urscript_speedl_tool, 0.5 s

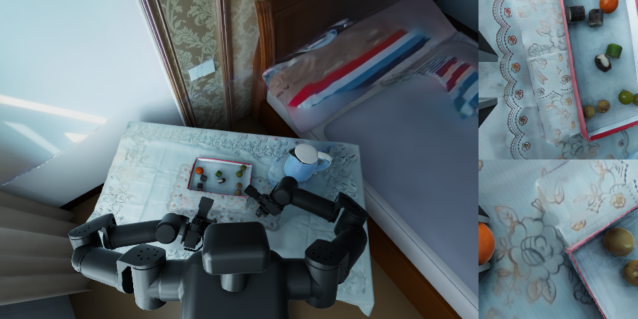R 101 1205 276, -14 99 11, 61 0 79, 39. L -145 1081 203, 14 91 40, 94 0 -34, 37. Camera 1221, -1 91 42, 100 1 0

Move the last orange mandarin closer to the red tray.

speedl(in_tool([0.000, 0.000, -0.001, 0.00, 0.00, 0.00]), a=5) # right
rq_move(133) # right
speedl(in_tool([0.000, 0.000, 0.000, 0.00, 0.00, 0.00]), a=5) # left
rq_move(94) # left
